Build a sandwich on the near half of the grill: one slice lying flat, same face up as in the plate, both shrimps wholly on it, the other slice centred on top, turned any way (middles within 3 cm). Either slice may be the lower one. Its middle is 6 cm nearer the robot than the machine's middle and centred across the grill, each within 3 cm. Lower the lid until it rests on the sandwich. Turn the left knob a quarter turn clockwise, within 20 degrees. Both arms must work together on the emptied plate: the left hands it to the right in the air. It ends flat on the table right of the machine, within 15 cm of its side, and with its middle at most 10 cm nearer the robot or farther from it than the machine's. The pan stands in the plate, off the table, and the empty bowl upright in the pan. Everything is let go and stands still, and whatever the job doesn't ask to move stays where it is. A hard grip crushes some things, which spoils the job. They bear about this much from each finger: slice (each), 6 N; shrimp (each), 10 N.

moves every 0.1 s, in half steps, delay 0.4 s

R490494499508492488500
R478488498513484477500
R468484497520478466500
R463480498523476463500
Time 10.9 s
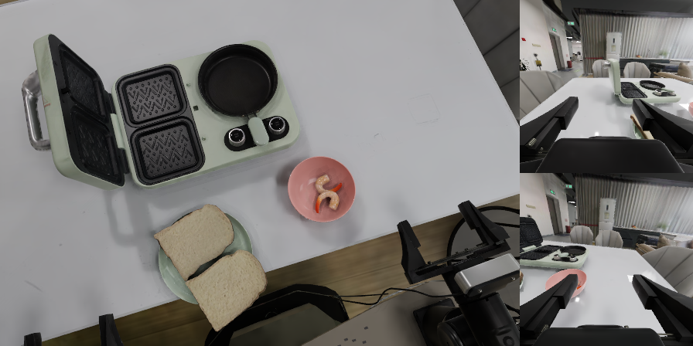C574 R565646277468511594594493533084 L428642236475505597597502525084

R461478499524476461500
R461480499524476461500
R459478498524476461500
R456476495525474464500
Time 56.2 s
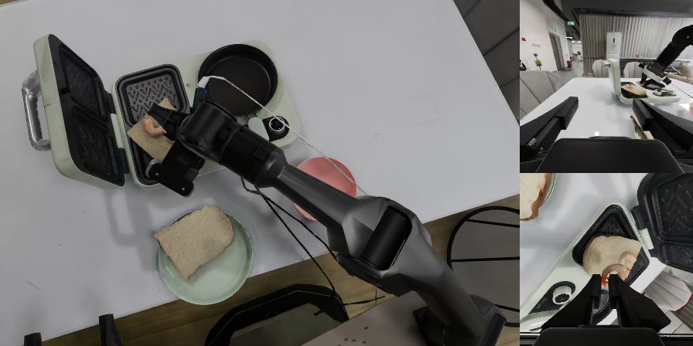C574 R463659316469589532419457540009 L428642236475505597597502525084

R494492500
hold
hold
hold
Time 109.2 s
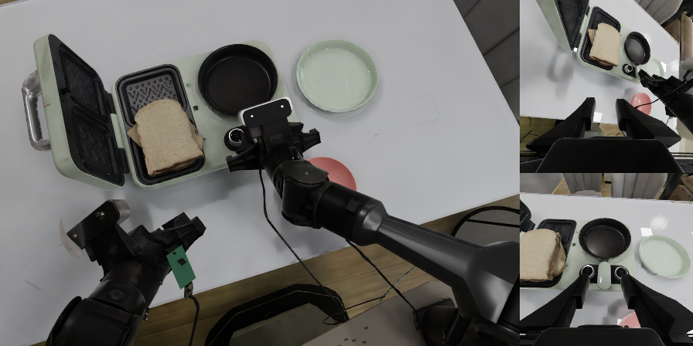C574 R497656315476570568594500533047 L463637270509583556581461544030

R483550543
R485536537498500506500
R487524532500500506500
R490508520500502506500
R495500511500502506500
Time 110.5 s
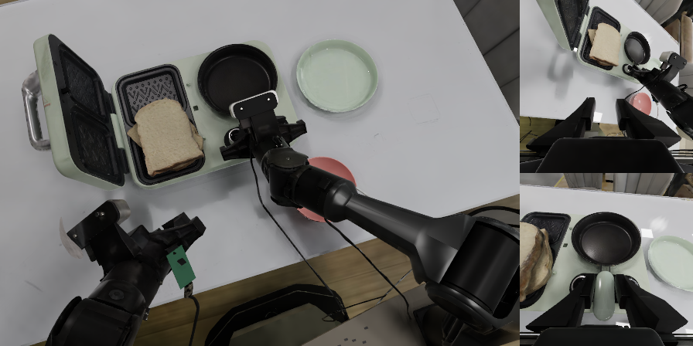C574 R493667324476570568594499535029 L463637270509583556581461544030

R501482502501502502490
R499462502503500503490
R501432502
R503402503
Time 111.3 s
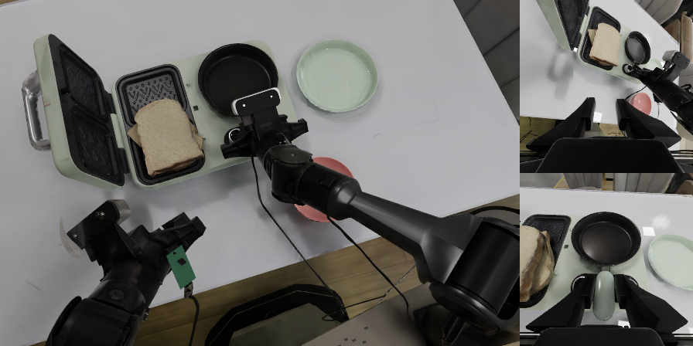C574 R494664324477571566594501533029 L463637270509583556581461544030

R569482514504518501490
R568482516506518500490
R568480518507518498490
R568480518507518498490
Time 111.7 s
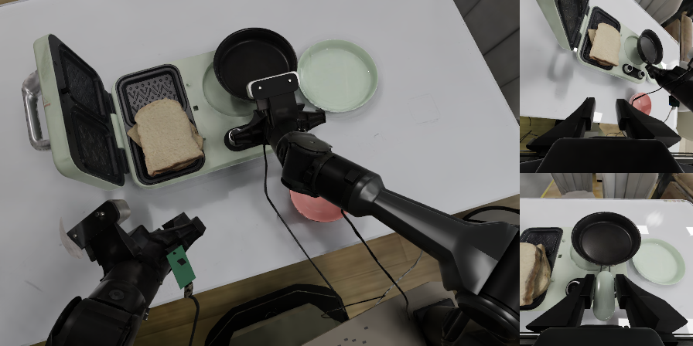C574 R504657326483571568597501523029 L463637270509583556581461544030

R570480518507518498490
R572482517505518497490
R572486517505520497490
R572492517506522495490
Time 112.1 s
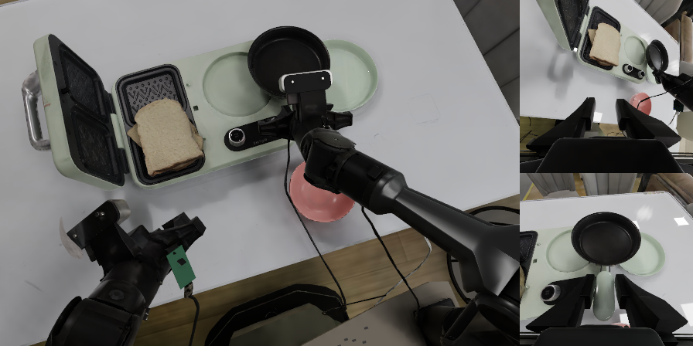C574 R516658329492572569599501510029 L463637270509583556581461544030

R546490513506514495490
R534502512506508495490
R526510510506504495490
R524516509506504495490
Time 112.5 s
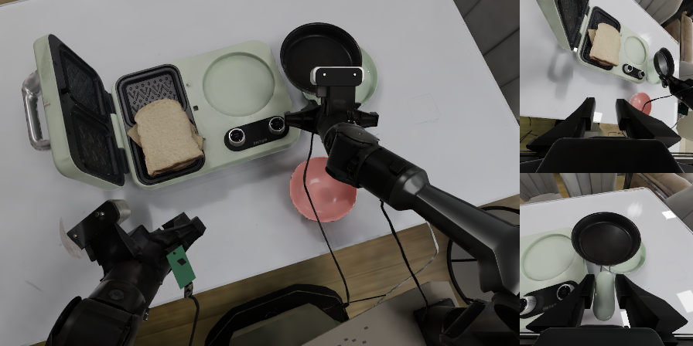C574 R529658331501572570600502497029 L463637270509583556581461544030

R512508508506500495490
R502510509506498495490
R496514507504494495490
R496516507504494495490
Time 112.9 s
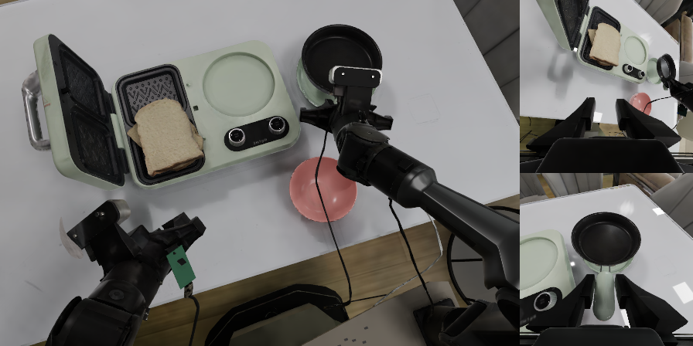C574 R535661332506572570599502489029 L463637270509583556581461544030

R498514506504496495490
R500512506504496493490
R500510506504496493490
R500510506502498492490
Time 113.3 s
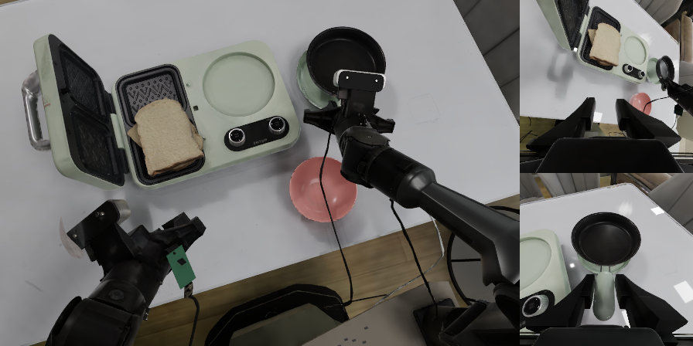C574 R536664332506571570599502489029 L463637270509583556581461544030

R501508504502498492490
R501502504502498492490
R501496504504498493490
R501494504504498493490
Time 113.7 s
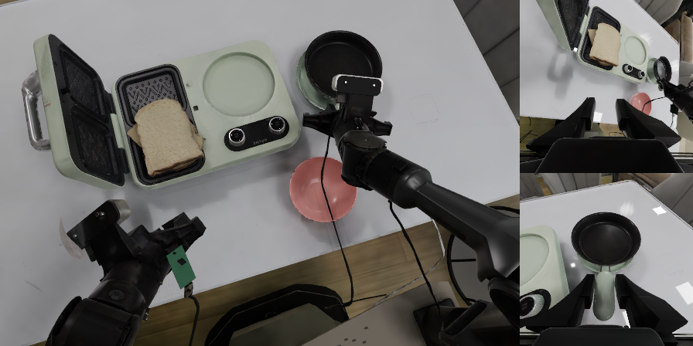C574 R536667332505571570599503490029 L463637270509583556581461544030

R501494504504498493490
R501492504502498492490
R501494504502498492490
R501494502
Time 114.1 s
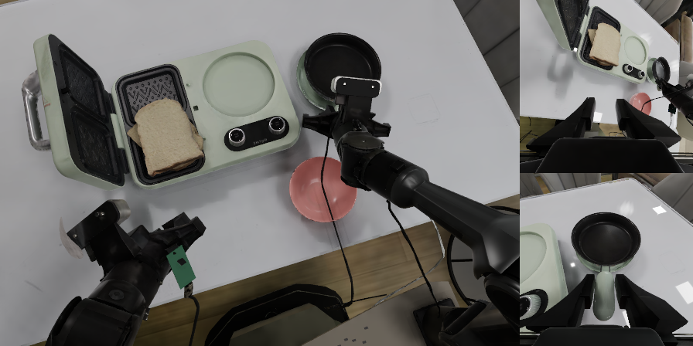C574 R536669332505571570599503490029 L463637270509583556581461544030

R501494502
R501494502
R499496502
hold
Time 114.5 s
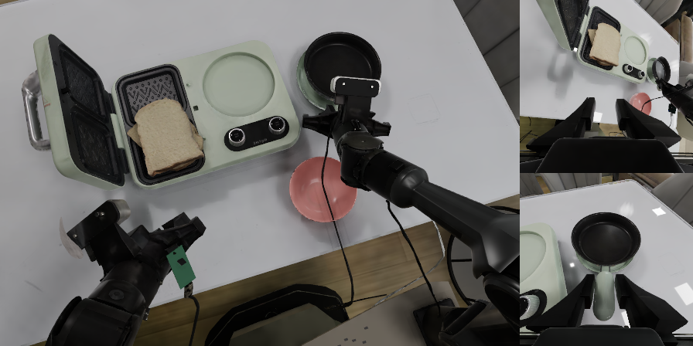C574 R536669333506571571600501491029 L463637270509583556581461544030

hold
hold
hold
hold
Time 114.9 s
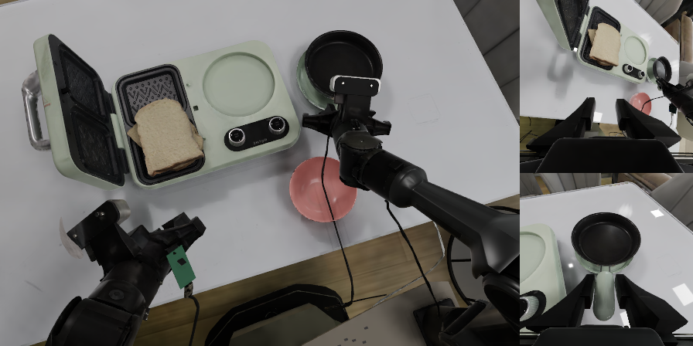C574 R536668333507570571600500490029 L463637270509583556581461544030

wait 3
R499516502 L508508521498504506500
R497532503 L519518543494506513500
R495544503 L525522557492506519505
R493550502500500500490 L522522561494504521505
R494542498 L520518560496502522500
R497532497 L519514558498502520500
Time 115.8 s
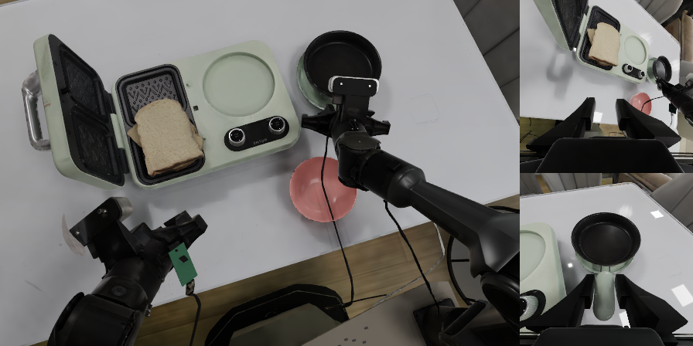C574 R536669333507570571600499491029 L465638273508584554582463544030

R499522496 L519512558500500521505
R502520494 L517510557502500521505
R504514495 L517508557504500522500
R506510493 L515506556506498523500
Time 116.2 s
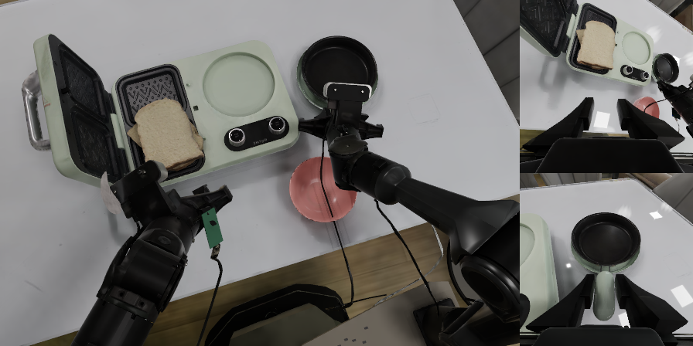C574 R535676334508569572600498492029 L470643284501586550587474542034

R506506493500504500514 L512502558508498521505
R508506494500504500512 L510498557508496521505
R508504494500504500509 L510494557511496520500
R510506493 L510490557513494520500
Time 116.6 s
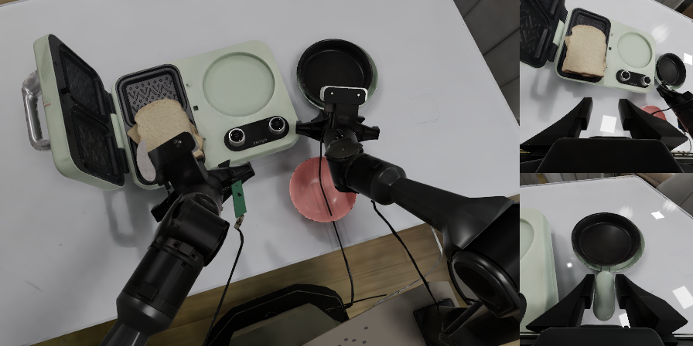C574 R534678334507569572600498493029 L476648295492586550590484541039

R509478484 L508486552515494519505
R507448477 L503480547515494519505
R505438476 L498474537514494515500
R506436466494502500500 L498470541516494515500
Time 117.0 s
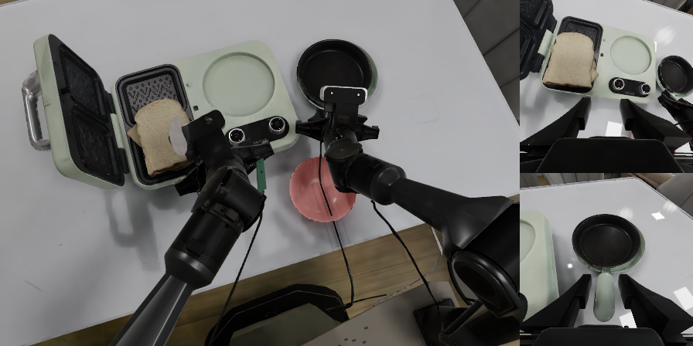C574 R534678334506569572600499492040 L481653306484584553591491541043

R505438456491500502500 L502468551520492516500
R505458441482500505500 L496462534517494513500
R507482431477502508500 L487456515512494510500
R508504423472500511500 L479448500510494507500
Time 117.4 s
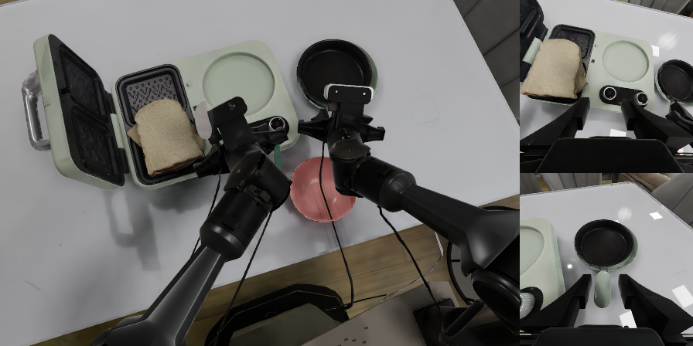C574 R535669331508569572600499490040 L485657314479580556591495542048

R508516421469500512500 L476442497510496507500
R506518421469498514500 L478444498508496507500
R504518422470498516500 L478444496508496507500
R503518424472498519495 L482450497509496505500
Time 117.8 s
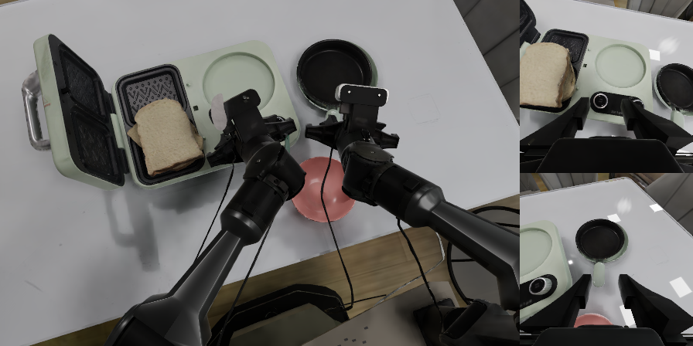C574 R537662320508576565599501487040 L487660319475578558590497543048

R503518426471498521495 L488460499508498502500
R501516434475498522500 L494478500
R496516443477498520500 L498496499
R494516455482498520500
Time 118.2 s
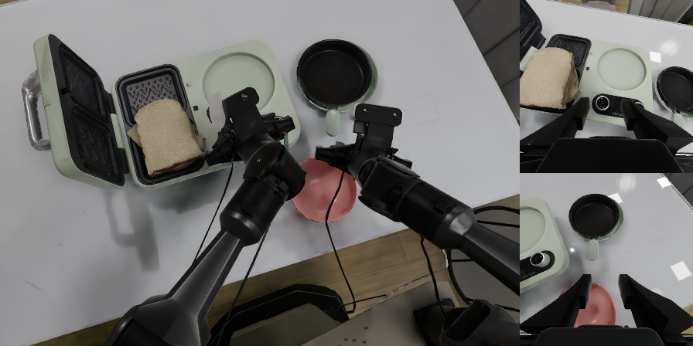C574 R541662306504586551599505485038 L485656318472576559590498544048

R491516474489498516500 L498504499
R489514480492498514500 L500504500
R488514484492500514500
R487514486492500514500
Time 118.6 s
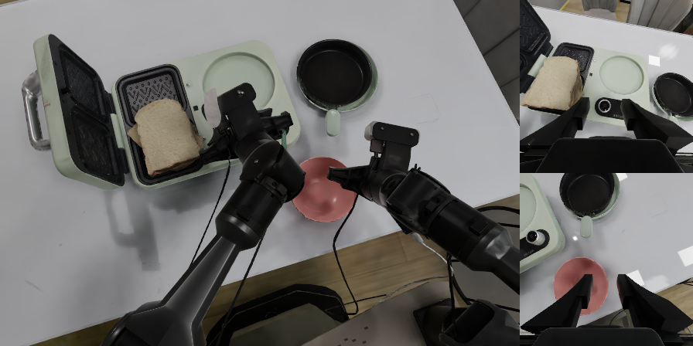C574 R543662295496592539598511483035 L485653319472574561590497544048

R487514488494500513500
R486514490494500513500
R486514490494502513500
R486514490494502513500
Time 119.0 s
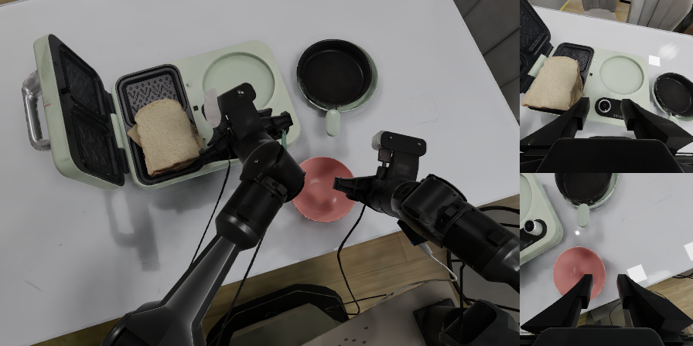C574 R544663291492594534597515483035 L485653318472574561590497544048

R487514494495502511500
R485512502497502510500
R483512508500502508500
R483512510500502508500
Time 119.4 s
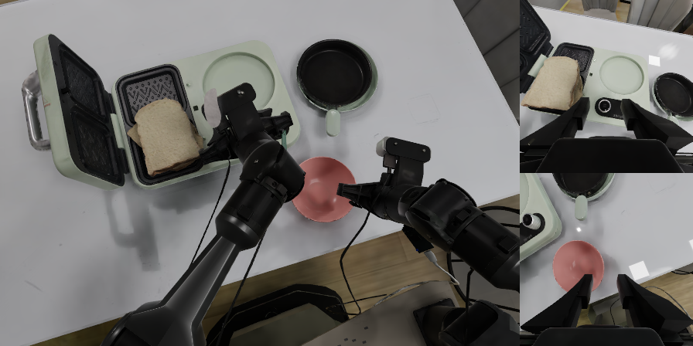C574 R544663287489594531597517482035 L485653318472574561590497544048

R483512510500502508500
R483512510500500508500
R485510510500500506500
R487508509
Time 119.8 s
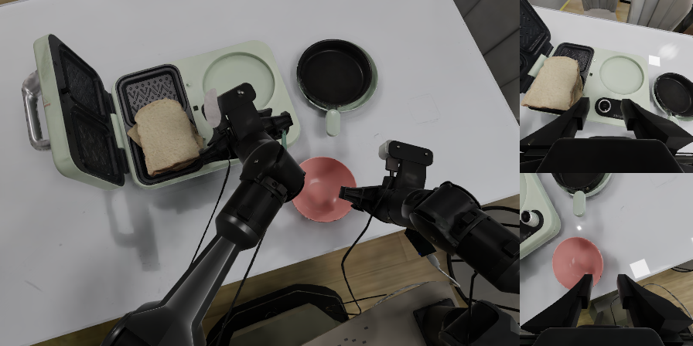C574 R545663287489595530597518481035 L485653318472574561590497544048

R491506508
R494502505
hold
hold
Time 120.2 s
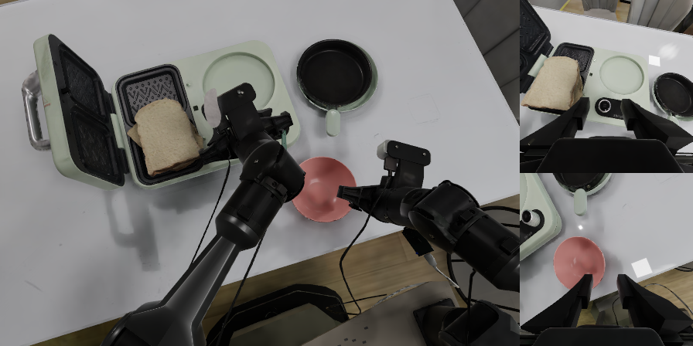C574 R543664287486594530596520481035 L485653318472574561590497544048

hold
R498522508500500500493 L499524504494500498500
R494546515500500500493 L497546510488500497500
R493558517500500500495 L496564513485500496500
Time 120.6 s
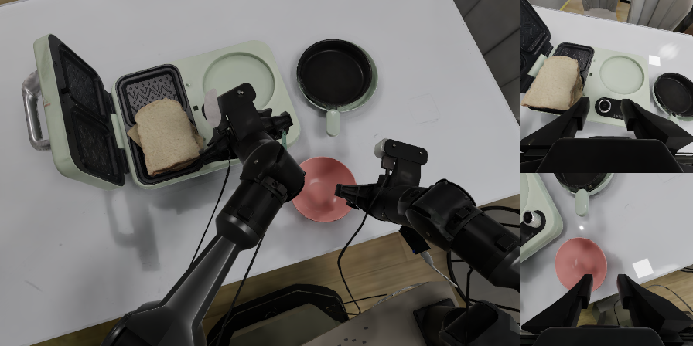C574 R543664288486594530596521481035 L485653318472574561590497544048

R494556519 L495568517483502493500
R495544517 L496556515488502492500
R496536515 L500544515493502494500
R497520510 L505532512498502493500
R500508506 L507526510502502494500
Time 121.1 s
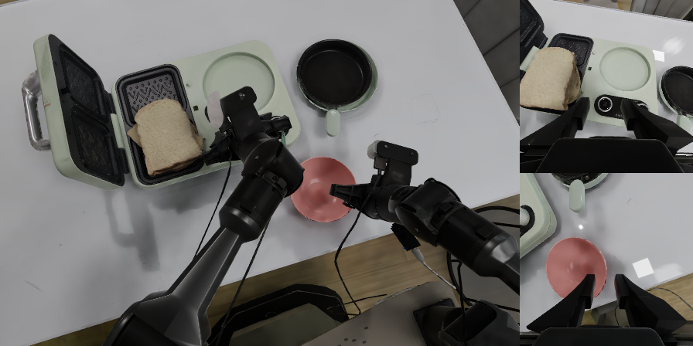C574 R542673290486595529596520480027 L484663319472579555589501545048

R501500502502500501473 L508514507502502492500
R502498501500500500473 L505506506502500494500
R504498501500500500489 L503500503
hold
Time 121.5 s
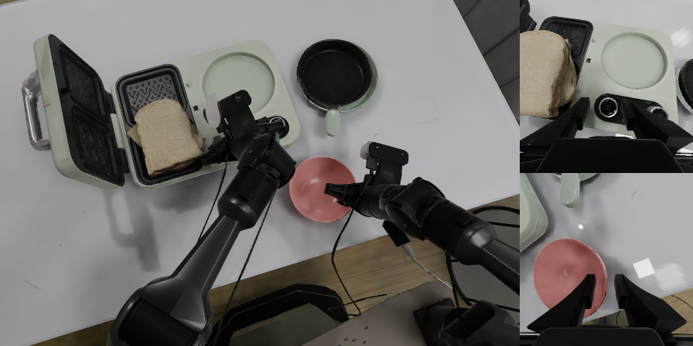C574 R541678291486595529596521481027 L483670321472581551590502544048

L501496502
L501496502
L501496502501500496460
L503496503501500496460
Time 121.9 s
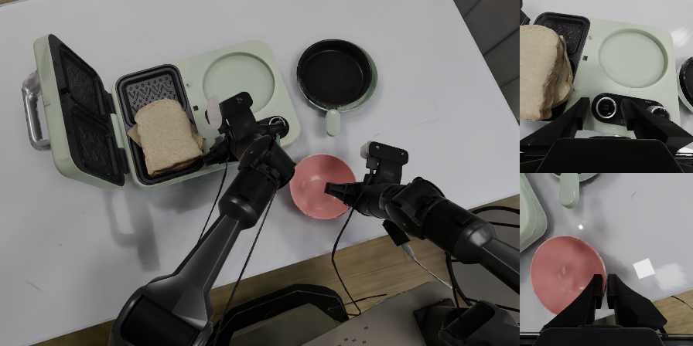C574 R541678292486595529596520481005 L483671321473581552590502544048

L502498501501500496468
L502496501501500496470
L502498501501500498470
L502498501501500498470
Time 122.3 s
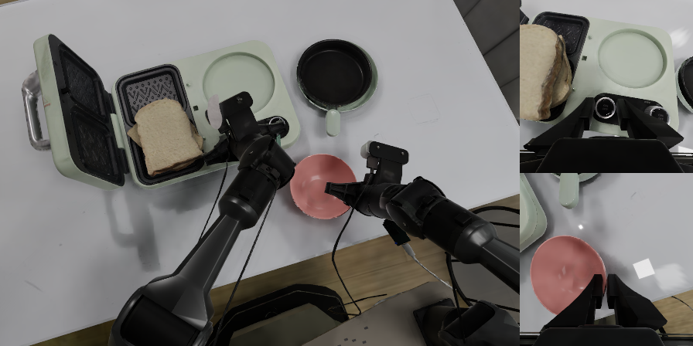C574 R541678292486595529596520481005 L484671321473581552590501544032

R500474500
R500452500
R499428504 L502498501501512498490
R499416510 L504498501501526498490
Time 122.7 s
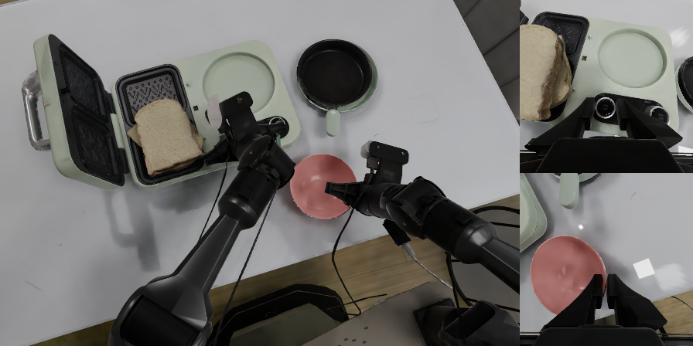C574 R541678292486594529596521481005 L484671321474581552590501544032

R500428508 L504498501501528498490
R505444526502504501497 L504500501501534498490
R507458546502508501497 L504500501501538498490
R508470565502512501497 L506500502501544498490
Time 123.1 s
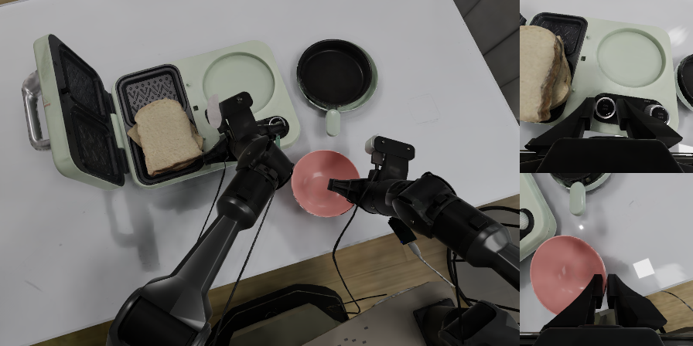C574 R541668292485594529596521481005 L484671321477581553593501537032

R508482573500512500497 L506500502501546498490
R510492574500512500497 L504500501501548498490
R512494574500512500497 L504500499501548498490
R511492576502510501497 L504500499501548498490
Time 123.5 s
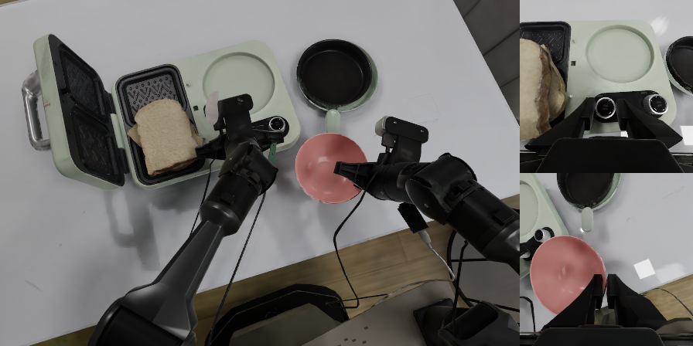C574 R542660298486594532595522477005 L484671321490582557599501516032

R509490576502510501497 L504500501501546498490
R509488576502510501497 L504500499501546498490
R509486576502512501497 L504500499501548498490
R509486576504512501497 L504500499501548498490
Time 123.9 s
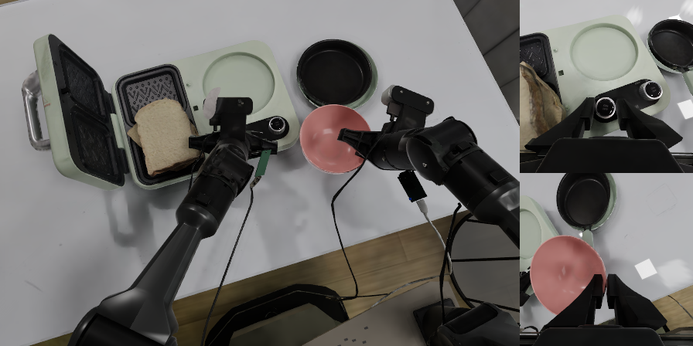C574 R544659311488594532593522470005 L485671321506582557599501487032

R509484576504512501497 L502500499499548498490
R509482576504512501497 L502500499499548498490
R512478574504514501497 L502500499498550499490
R512476574506514502497 L505500497499550498490
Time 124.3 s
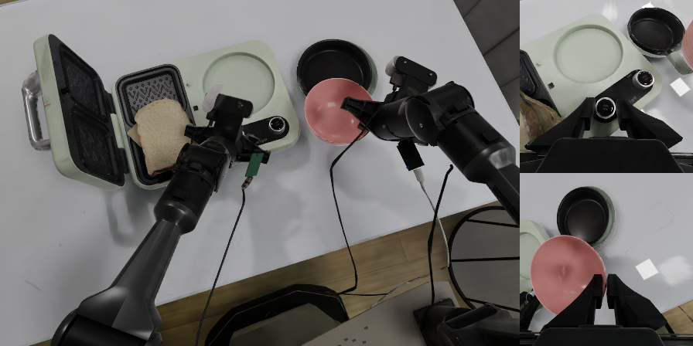C574 R546659323491594533591522465005 L485671321522582553592501461032

R514474575506514502497 L505500497499550498490
R514472575506514502497 L505498497499552498490
R516468573506514502497 L507498498497552495490
R515480569506512500497 L507496498497552495490
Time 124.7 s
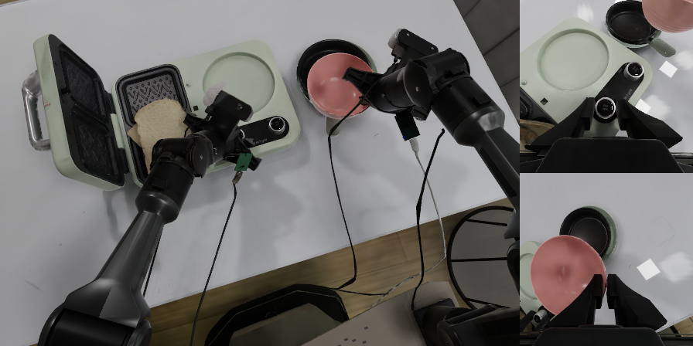C574 R547658336492594533588522458005 L486671321535582545578501438032

R515490565508512500497 L507494496498552493490
R509512546508508500497 L507496498498534491490
R506522529508506500497 L504494499498516491490
R503510520510504501497 L504494499498506491490
